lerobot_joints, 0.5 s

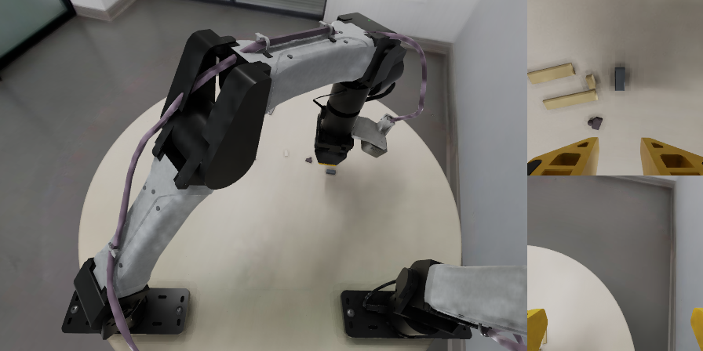R joints -19 77 97 -59 -5 -12, 342 -334 371, 76 -16 -63, -13 -99 9, 94. L joints -51 139 127 -80 0 49, 297 -127 66, -1 3 -100, -99 16 2, 26. Camera -45 -5 527, 53 2 -85, 1 -100 -1
{"right_j1.pos": -19.4, "right_j2.pos": 77.1, "right_j3.pos": 96.5, "right_j4.pos": -59.2, "right_j5.pos": -5.4, "right_j6.pos": -11.8, "right_grip.pos": 100, "left_j1.pos": -50.8, "left_j2.pos": 139.2, "left_j3.pos": 126.6, "left_j4.pos": -79.5, "left_j5.pos": -0.3, "left_j6.pos": 48.5, "left_grip.pos": 27}

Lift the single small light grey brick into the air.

{"right_j1.pos": -19.5, "right_j2.pos": 77.1, "right_j3.pos": 96.5, "right_j4.pos": -59.1, "right_j5.pos": -5.4, "right_j6.pos": -11.8, "right_grip.pos": 100, "left_j1.pos": -51.2, "left_j2.pos": 139.5, "left_j3.pos": 123.7, "left_j4.pos": -75.3, "left_j5.pos": 0.3, "left_j6.pos": 48.6, "left_grip.pos": 27}
